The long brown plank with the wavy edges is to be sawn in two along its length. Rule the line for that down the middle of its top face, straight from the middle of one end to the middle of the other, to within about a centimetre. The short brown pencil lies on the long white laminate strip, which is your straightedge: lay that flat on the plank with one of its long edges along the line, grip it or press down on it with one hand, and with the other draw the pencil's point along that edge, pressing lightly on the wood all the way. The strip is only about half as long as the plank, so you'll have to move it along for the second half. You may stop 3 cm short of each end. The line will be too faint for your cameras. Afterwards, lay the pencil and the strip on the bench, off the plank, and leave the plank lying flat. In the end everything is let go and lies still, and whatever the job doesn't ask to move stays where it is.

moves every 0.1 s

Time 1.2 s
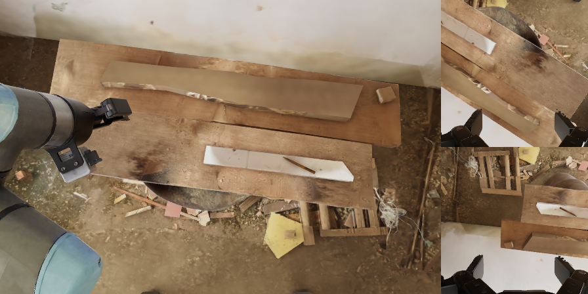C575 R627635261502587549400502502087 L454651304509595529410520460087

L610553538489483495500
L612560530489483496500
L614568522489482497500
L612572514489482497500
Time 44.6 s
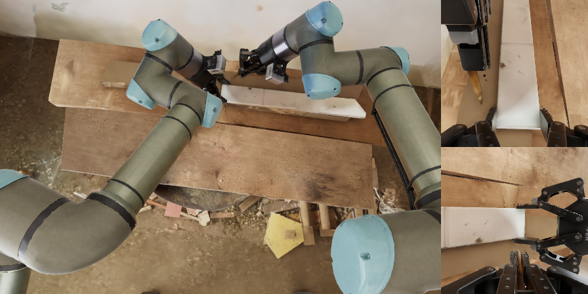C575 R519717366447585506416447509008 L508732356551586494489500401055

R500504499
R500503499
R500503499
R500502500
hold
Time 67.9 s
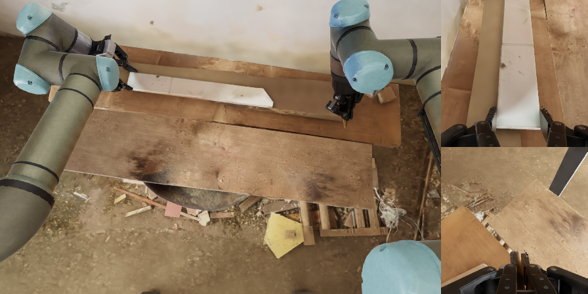C575 R590710327527589463422498437008 L436728364551586494489500401055

R493500493498495497492 L483502502
R492499493498495496492 L484501502
R494500494499496497492 L487502502
R494502494499496497492 L487501502
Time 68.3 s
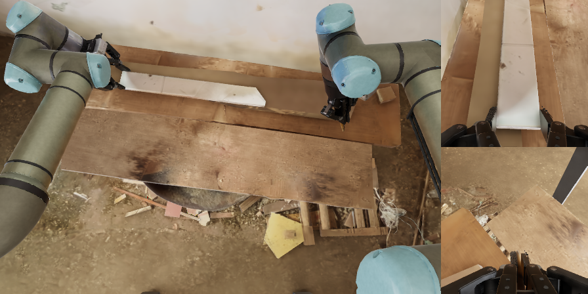C575 R588711325533587463426500433008 L431727365551586494489500401055

R494502494499496497492 L486502502
R492500493499495496492 L484501502
R492501492498495496492 L484502502
R492501492498495496492 L483501502
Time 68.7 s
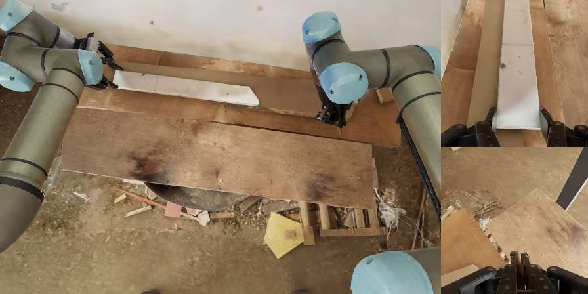C575 R586711323539585464430502429008 L425727365551586494489500401055

R493501493498495496492 L483502502
R493503492499495497492 L483502502
R494502494499496497492 L487502502
R493503492499495497492 L493502501
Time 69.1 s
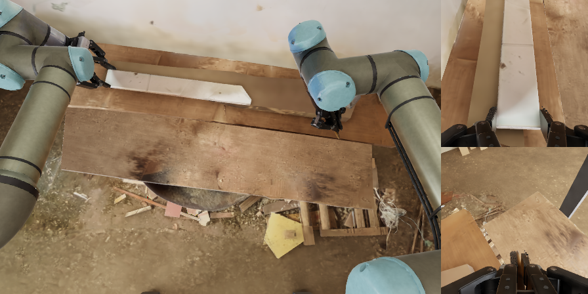C575 R584712320544582465434503425008 L420727366551586494489500401055

R491502492498493495492 L498502500
R489505488497492494492 L500503500
R489503489497492494492 L500503500
R491505490498493495492 L500502500
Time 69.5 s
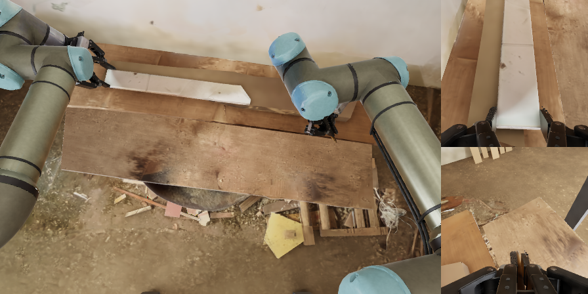C575 R580713317553578467442505419008 L420727366551586494489500401055

R491506490498493495492 L500503500
R490507490498492495492 L500502500
R489506489497492494492 L500502500
R489507489497491494492
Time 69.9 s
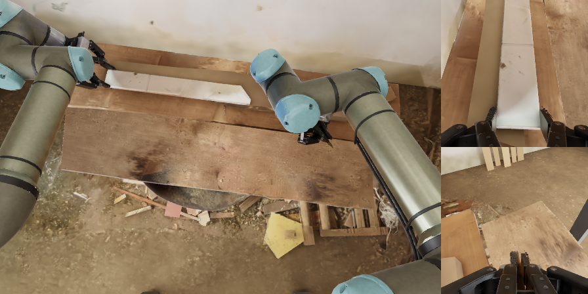C575 R577716313561573470450506413008 L420728366551586494489500401055

R492505492498494495492 L500501500
R492507491498493495492 L500501500
R492507492497493494492 L500501500
R490509489496491493492 L500501500
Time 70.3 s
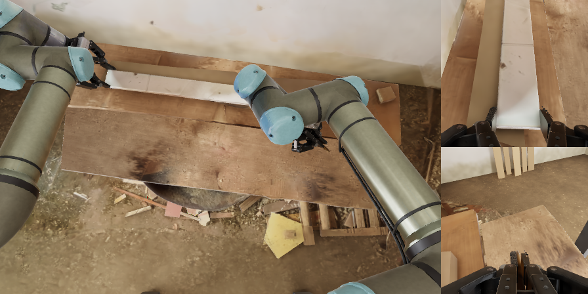C575 R574718310569568474459507409008 L420728366551586494489500401055

R491509489497491493492
R493507492498494496492
R493507493498494496492 L500501500
R493507493497493495492
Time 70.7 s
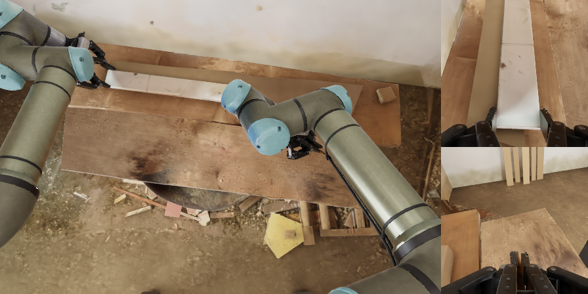C575 R572720308575562478467506406008 L420728366551586494488500401055

R492509490497491493492 L500501500
R493510491497491494492
R495507494498494496492
R495507495498494496492
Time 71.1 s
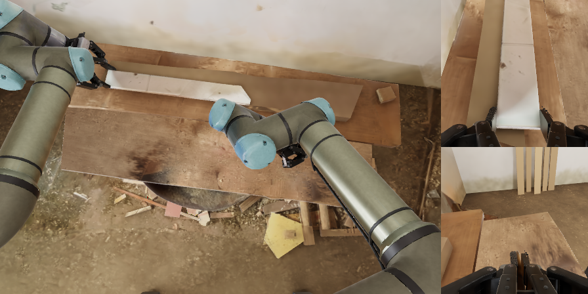C575 R569723305581556484477505403008 L420728366551586494488500401055

R496507495498495496492
R495508494498494495492
R496507495498494496492
R496506496498495496492
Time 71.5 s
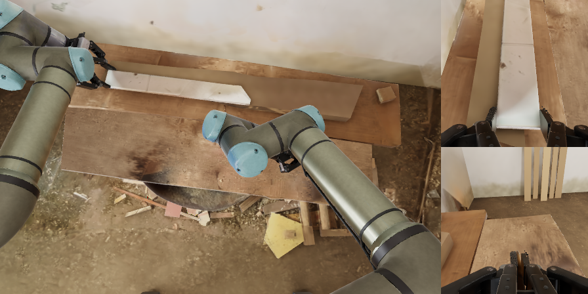C575 R568725303585552488484504401008 L420728366551586494488500401055

R497506496498495497492
R497506496499496497492
R498504497500497498492
R498503498500498498492
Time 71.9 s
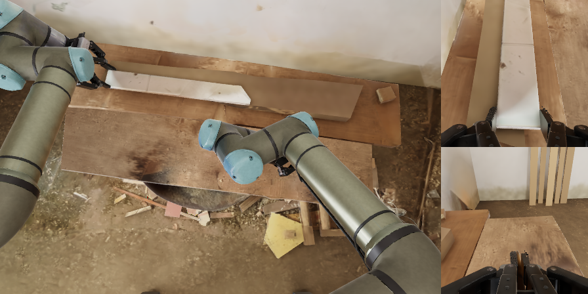C575 R567727303587549491488503401008 L420728366551586494489500401055

R498503498499497498492
R498504497498497497492
R498504498498497498492
R499504498499497498492
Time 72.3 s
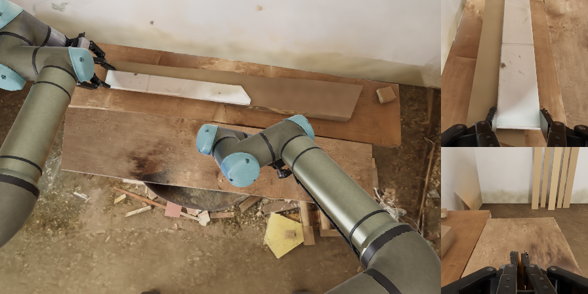C575 R567728302588546493492502400008 L420728366551586494489500401055

R499502499
R500501499
R499500500
hold
R499501500
R500502500500501500492
R500503500
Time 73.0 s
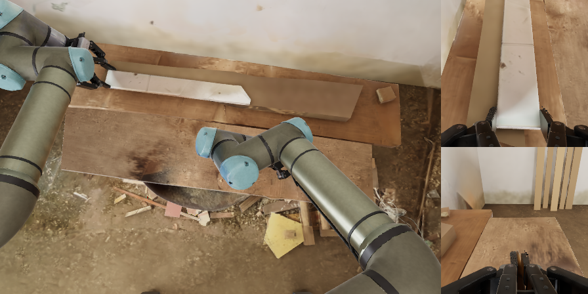C575 R567729302589546495493502400008 L420728366551586494489500401055

R500504500500502500492
R500504500499502500492
R501504500
R501503500499502500492
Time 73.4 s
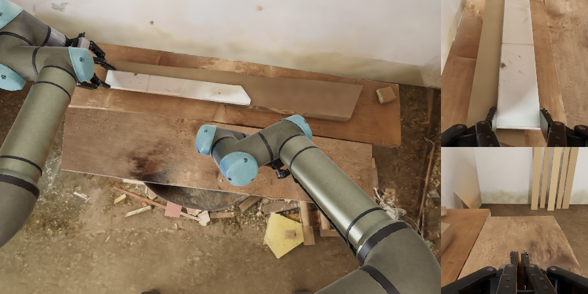C575 R567730302589546492491501400008 L420728366551586494489500401055

R501503500
R500503500
R500504499500501500492
R500504500
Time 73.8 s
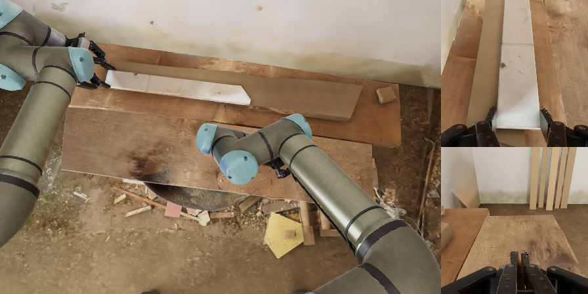C575 R567730302589546491490501401008 L420728366551586494489500401055

R501504500500502500492
R501504500
R501504500499502500492
R500504500
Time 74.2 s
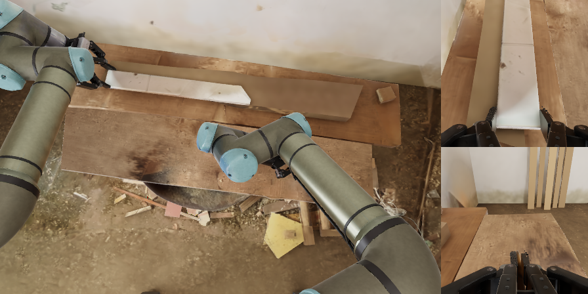C575 R567731302588546489488500401008 L420728366551586494489500401055

R500503500
R500503500
R500503500500501500492
R500504500
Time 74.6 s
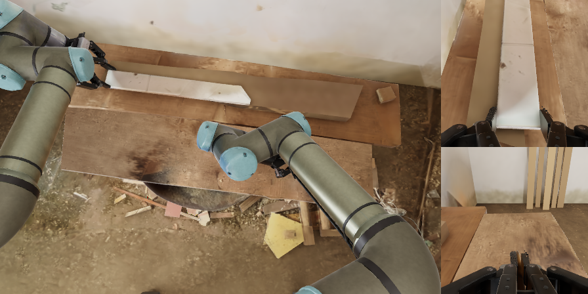C575 R567732302588546488487500401008 L420728366551586494489500401055

R501504500
R501504500
R501504500
R501504499
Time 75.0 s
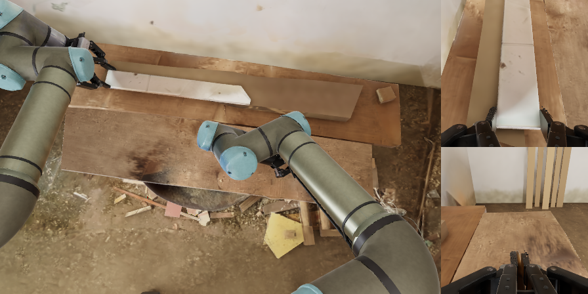C575 R567733302588546488487500401008 L420728366551586494489500401055

R501504499
R501504499
R500504500
R500504500
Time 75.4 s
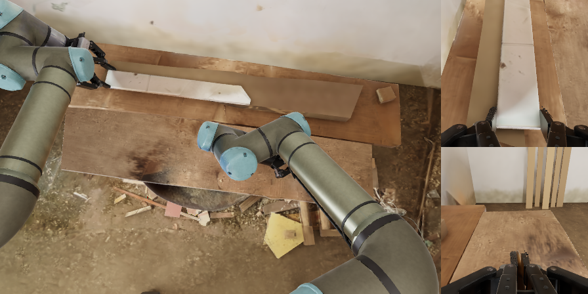C575 R567734302588546488487500401008 L420728366551586494489500401055

R500504500
R500503500
R501503500
R501503500
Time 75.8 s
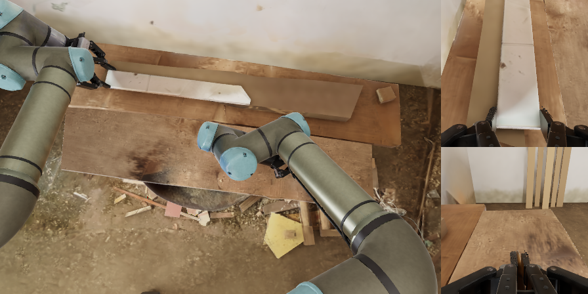C575 R567735302588546488487500401008 L420728366551586494489500401055

R501504500
R500504499
R500504499
R501504499
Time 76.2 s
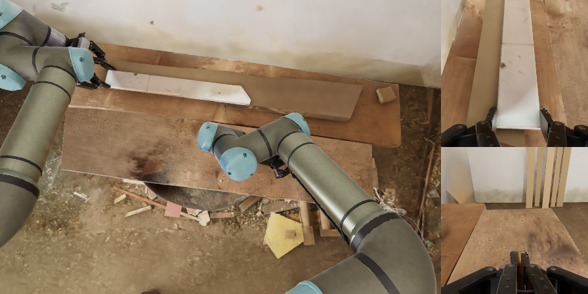C575 R567736302588546488486500401008 L420728366551586494489500401055

R501505500
R501505500
R500504500
R500500500
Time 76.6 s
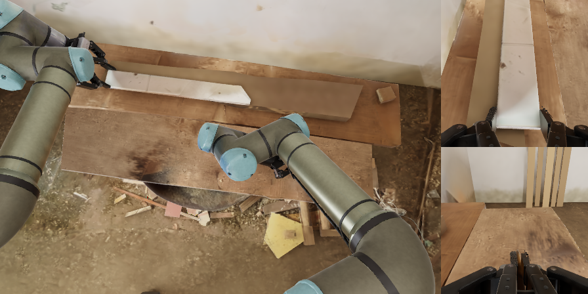C575 R567736302588546488487500401008 L420728366551586494489500401055

hold
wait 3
R500499500500500500518 L500502500
R500499500500500500518 L500504500
R500499500500500500518 L500504500500500500518
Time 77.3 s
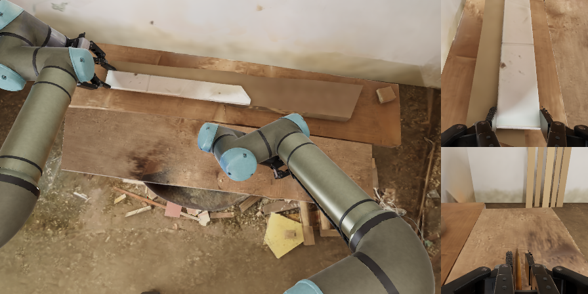C575 R567736302588546488487500401022 L420729366551586494489500401055

R500499500500500500508 L500502500500500500518
L500501500500500500518
L500501500500500500511
hold
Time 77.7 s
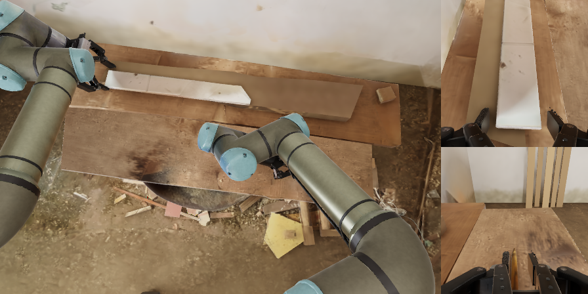C575 R567736302588546488487500401026 L420729366551586494489500401073

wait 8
R496486501501500508500 L501481497
R493472501502500515500 L503462495
R490460501503500521500 L509446488
R490461501503500521500 L514444484
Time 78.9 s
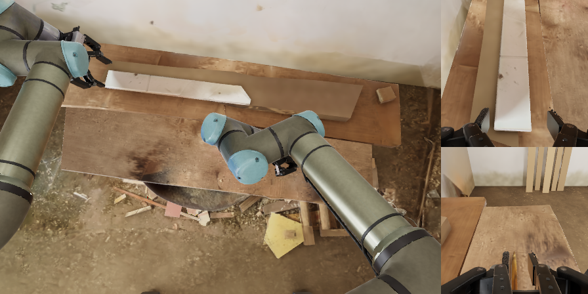C575 R564726302578561489486500401026 L421717363551586494489499401073

R490460501503500521500 L521446476
R490460501503500521500 L522447474
R494475500502500513500 L516465482
R498489500501500506500 L508483492
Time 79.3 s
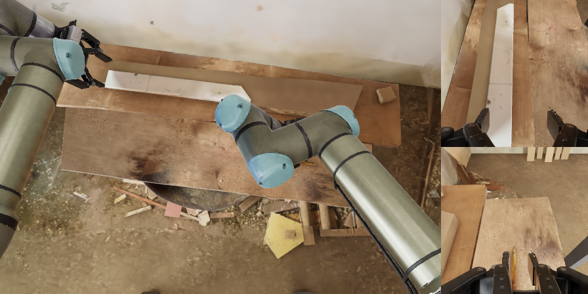C575 R561714303563577491486500401026 L426702356551586494489500401073

L503497500
L502498500
L502498500
L502498500
L502498500
L502498500
L501498500
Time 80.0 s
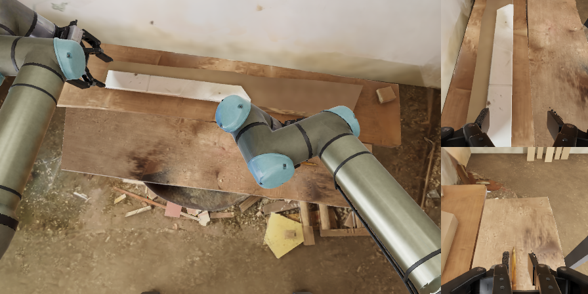C575 R561714303563577491486500401026 L427702356551586494489500401073

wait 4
R500501500
R500502500501502500500
R501503500503505501500
R501504500505508501500
R502505499506510502500
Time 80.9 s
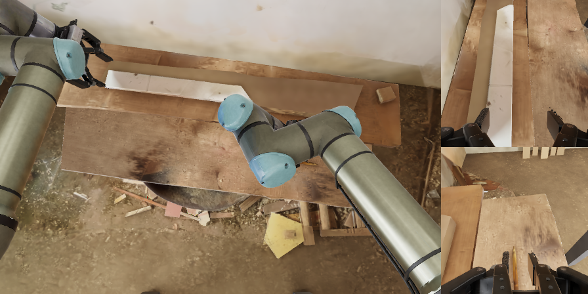C575 R562715303562578490480504402026 L427702356551586494489500401073

R502504499508511502500
R503506499509514502500
R503505499511516502500
R503506499512518502500
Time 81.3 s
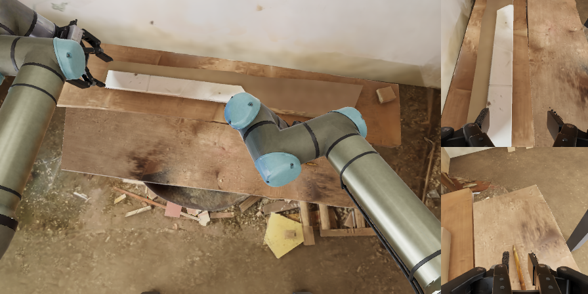C575 R563718302558580489463514408026 L427702356551586494489500401073

R503508498513520503500
R503507499514522503500
R504508499515524503500
R504508499515525503500
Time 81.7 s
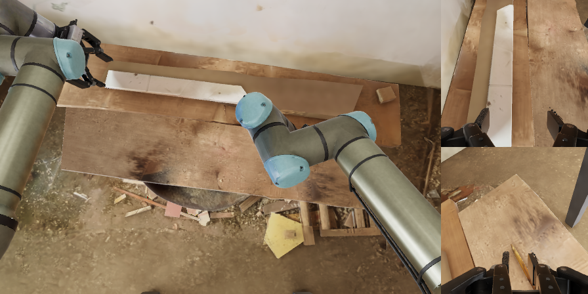C575 R564721302552584488439527425026 L427702356551586494489500401073

R504508499515526503500
R504508499515528504500
R504508499516529503500
R503508500516531503500
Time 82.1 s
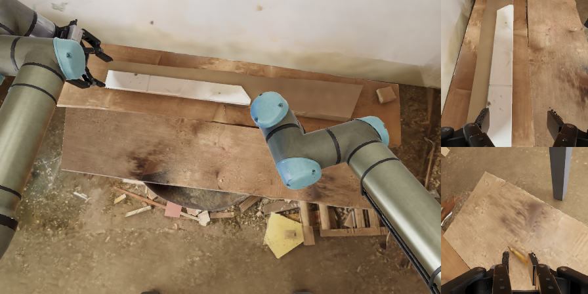C575 R566725302545589487417536457026 L427702356551586494489500401073

R503508500516531503500
R503508500515532504500
R503508500515532504500
R503507500514533504500
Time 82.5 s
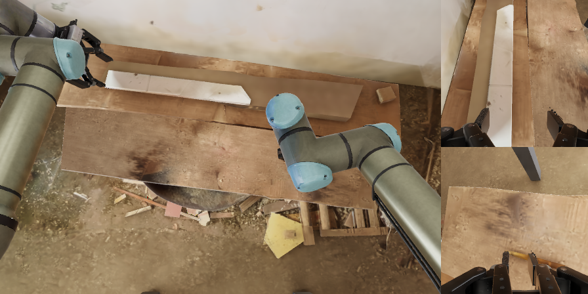C575 R567729302536593488407536500026 L427702356551586494489500401073

R503507500513534504500
R503506500513534504500
R502506501512534504500
R502505501512533504500
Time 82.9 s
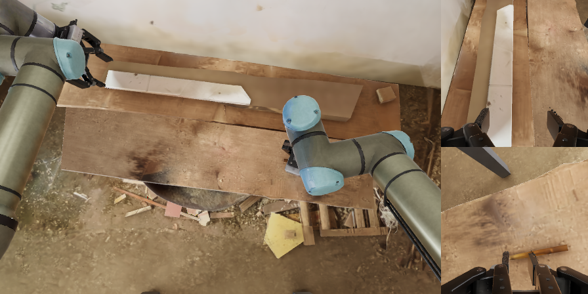C575 R568732302526596490415528544026 L427702356551586494489500401073

R502505502511533504500
R502504501510533504500
R502504501509532504500
R502503501508531504500
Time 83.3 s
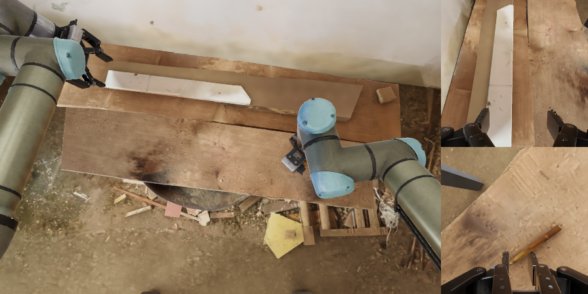C575 R569734302518598492438517577026 L427702356551586494489500401073

R502503502508530504500
R502502502507529504500
R501501501506527504500
R501501501506525504500
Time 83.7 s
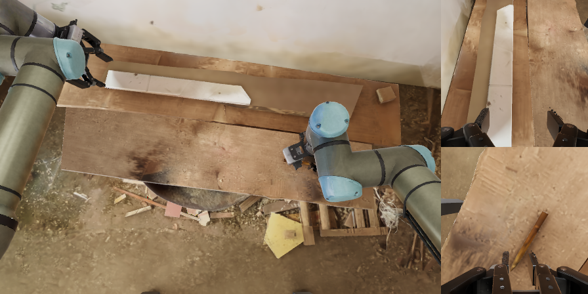C575 R570735303511599495469508595026 L427702356551586494489500401073

R501500501505524504500
R501500502505522504500
R501500502504520504500
R501500501503518504500
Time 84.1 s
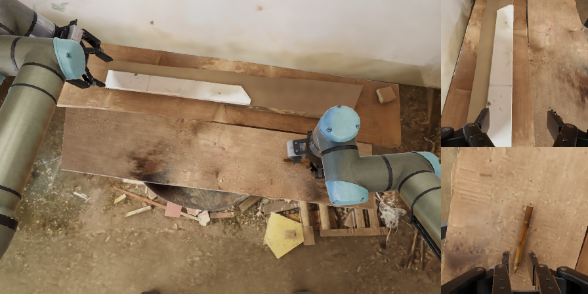C575 R570736303505600498495502600026 L427702356551586494489500401073

R501499501502516503500
R500499501502513503500
R500499501502510502500
R500499501502507502500
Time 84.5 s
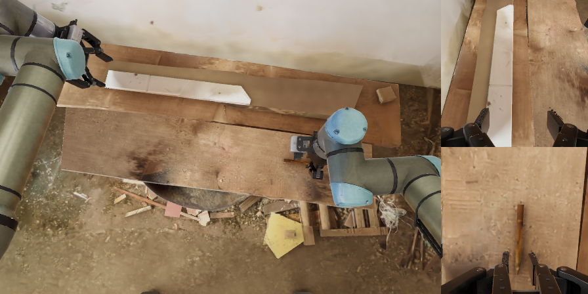C575 R571736303502600500511500599026 L427702356551586494489500401073

R500498501501505501500
R499498501
R499498500
R499498500
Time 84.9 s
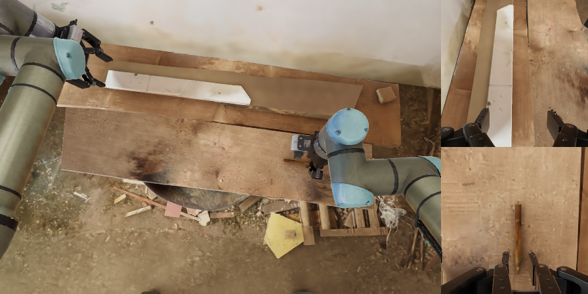C575 R571736303501600500514500599026 L427702356551586494489500401073

R499498501
hold
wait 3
R500500500500500500494
R500502500500499500494
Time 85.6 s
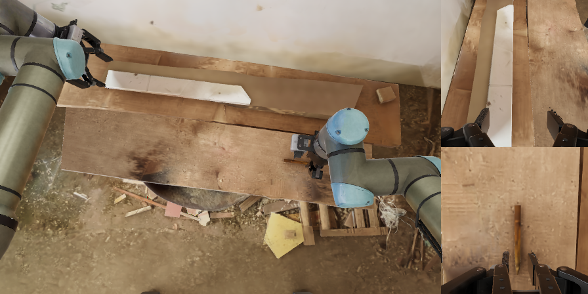C575 R570736303501600500514499599023 L427702356551586494489500401073

R500503500500499500494
R500504500
R501505499
R501505499
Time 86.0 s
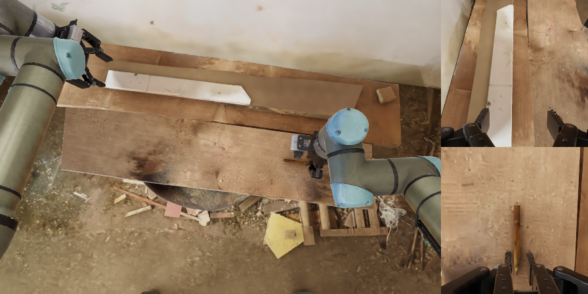C575 R570736304501600501513499599020 L427702356551586494489500401073

R501505499
R500505499
R501505499
R501505499
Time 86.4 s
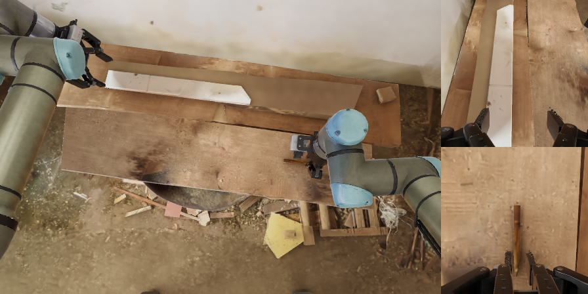C575 R570737304501600501513499599020 L427702356551586494489500401073

R501506498
R500506499
R500506499
R501505499
